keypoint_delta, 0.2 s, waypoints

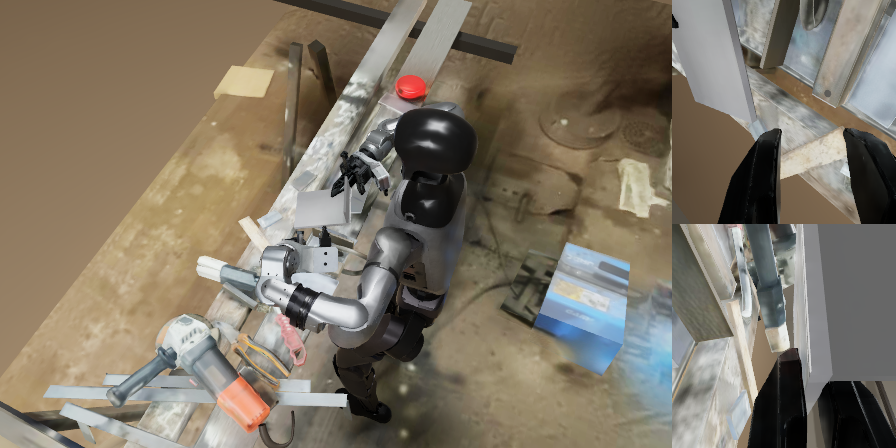R -4 1006 761, -59 5 -80, -19 -98 7, 6. L -72 977 598, 17 79 59, -5 61 -79, 29. Camera 1101, 0 83 56, 100 0 0

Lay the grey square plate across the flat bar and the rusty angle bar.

R507492485502495498508506495 L500500500500503496500497504
